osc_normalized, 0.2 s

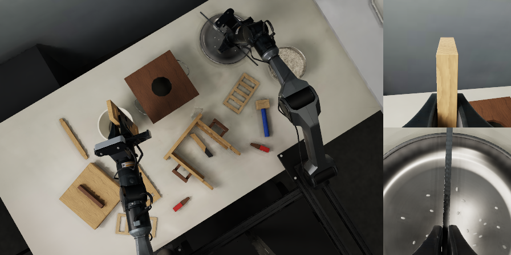R 572 -302 53, 39 11 -92, 25 -97 0, 4. L 454 165 311, 92 -25 -31, -22 -97 15, 12. Camera 247 52 1331, 8 -5 -100, -52 -86 0

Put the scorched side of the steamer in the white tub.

[0.000, 0.000, 0.000, 0.000, 0.000, 0.000, 1.00, 0.108, 0.134, -0.002, -0.088, -0.067, 0.045, 1.00]
